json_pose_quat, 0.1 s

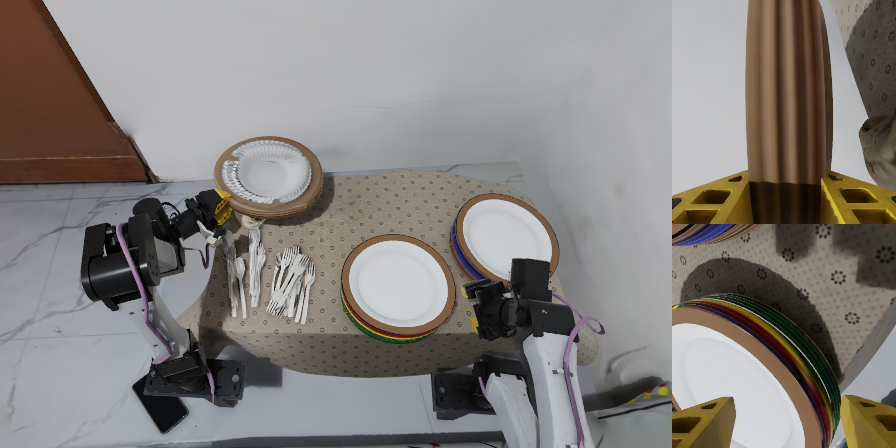R 160 -277 116, 40 25 -88, -82 -33 -47, 54. L 381 288 138, 69 -72 -8, -7 4 -100, 29. Camera -159 19 965, 51 1 -86, 5 -100 2
{"right": {"position": [0.160, -0.277, 0.116], "rotation": [0.221, -0.809, 0.535, -0.104], "gripper": 0.054}, "left": {"position": [0.381, 0.288, 0.138], "rotation": [0.247, -0.282, 0.678, -0.632], "gripper": 0.029}}

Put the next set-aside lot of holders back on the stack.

{"right": {"position": [0.188, -0.311, 0.125], "rotation": [0.213, -0.756, 0.602, -0.142], "gripper": 0.055}, "left": {"rotation": [0.246, -0.281, 0.678, -0.633], "gripper": 0.000}}
